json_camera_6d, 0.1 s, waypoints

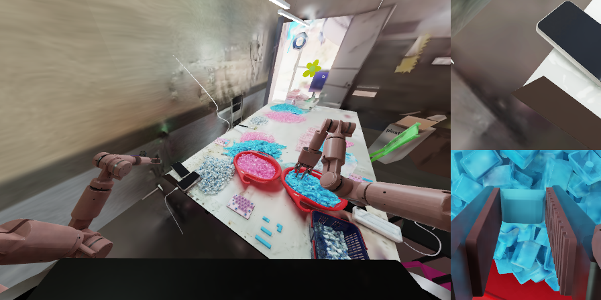R 440 153 747, 1 80 60, 83 33 -45, 23. L -439 71 774, -1 11 99, 100 -1 1, 81. Base. Camera 704, 0 -80 -61
{"right": {"position": [0.440, 0.153, 0.747], "rotation": [0.554, -0.505, 0.662, 0.833, 0.328, -0.446], "gripper": 0.023}, "left": {"position": [-0.439, 0.071, 0.774], "rotation": [-0.014, -0.994, 0.108, 1.000, -0.012, 0.014], "gripper": 0.081}, "base": [0.000, 0.000, 0.000]}

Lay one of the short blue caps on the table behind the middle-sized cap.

{"right": {"position": [0.375, 0.166, 0.703], "rotation": [0.555, -0.505, 0.661, 0.832, 0.329, -0.447], "gripper": 0.018}, "left": {"position": [-0.440, 0.071, 0.774], "rotation": [-0.011, -0.996, 0.094, 1.000, -0.011, 0.009], "gripper": 0.081}, "base": [-0.001, 0.000, 0.000]}
